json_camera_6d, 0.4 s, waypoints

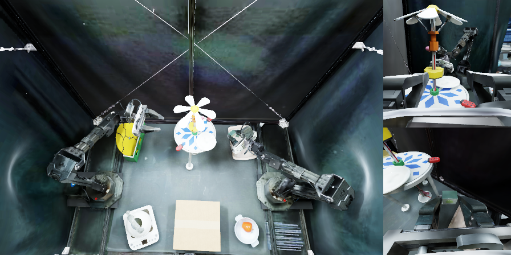R 211 34 1149, -58 -47 67, 78 -55 29, 35. L -145 -19 1002, 98 14 -14, -19 88 -44, 54. Camera 1250, 1 -43 -90
{"right": {"position": [0.211, 0.034, 1.149], "rotation": [-0.235, -0.686, -0.689, 0.782, -0.554, 0.285], "gripper": 0.035}, "left": {"position": [-0.145, -0.019, 1.002], "rotation": [-0.066, -0.457, -0.887, -0.187, 0.879, -0.439], "gripper": 0.054}}

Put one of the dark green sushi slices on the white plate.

{"right": {"position": [0.140, 0.041, 1.052], "rotation": [-0.368, -0.507, -0.780, 0.360, -0.851, 0.383], "gripper": 0.000}, "left": {"position": [-0.145, -0.019, 1.002], "rotation": [-0.066, -0.456, -0.887, -0.187, 0.879, -0.438], "gripper": 0.055}}
